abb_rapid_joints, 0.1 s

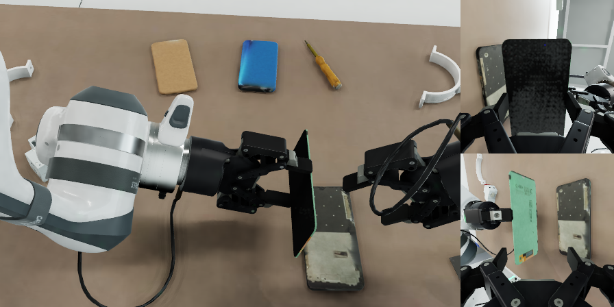R joints -1 -16 19 -151 74 131 -32, 398 -142 135, 9 73 -68, -4 -68 -74, 88. L joints -16 18 -19 -128 -107 125 57, 448 -66 97, 3 -97 -25, 5 -25 97, 78. Camera 9 4 717, 62 4 -79, 7 -100 1
T_ROB_R: MoveAbsJ [-1.3,-16.3,18.5,-151.4,73.7,130.5,-31.8], vmax, fine, tool0;
T_ROB_R: g_MoveTo 87.6;
T_ROB_L: MoveAbsJ [-16.5,18.4,-19.0,-127.8,-106.8,124.8,56.5], vmax, fine, tool0;
T_ROB_L: g_MoveTo 77.8;

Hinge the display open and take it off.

T_ROB_R: MoveAbsJ [-1.8,-10.0,15.1,-148.0,80.1,123.3,-39.6], vmax, fine, tool0;
T_ROB_L: MoveAbsJ [-11.8,17.9,-16.8,-128.9,-103.2,112.2,58.6], vmax, fine, tool0;
T_ROB_L: g_MoveTo 68.0;
